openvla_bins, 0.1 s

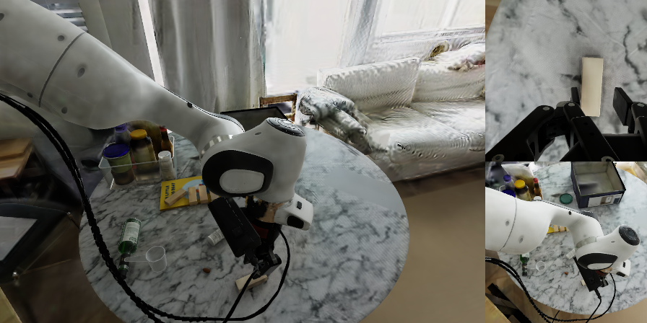R 22 239 600, -16 87 47, -44 -49 76, 40. Camera 602, -2 -82 -57

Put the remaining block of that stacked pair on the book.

128 128 128 128 128 128 116
